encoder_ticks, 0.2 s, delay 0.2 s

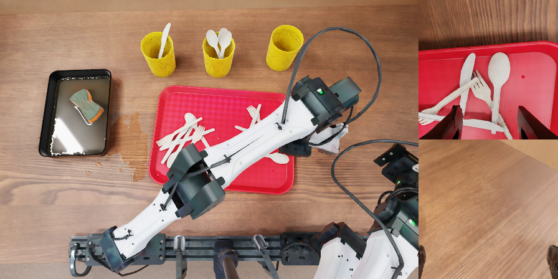R joints -47 38 22 -15 -4 -3, 192 -437 164, 63 -59 -51, -68 -73 -1, 95. L joints -59 142 142 -87 1 42, 247 -170 118, 1 -8 -100, -98 18 -2, 45. Camera 55 30 790, 29 0 -96, -2 -100 -1
1519,2484,2300,1880,2002,2019,95,1379,3663,3664,1063,2062,2520,45

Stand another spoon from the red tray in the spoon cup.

1519,2484,2300,1880,2002,2019,95,1353,3713,3669,1058,2040,2533,45
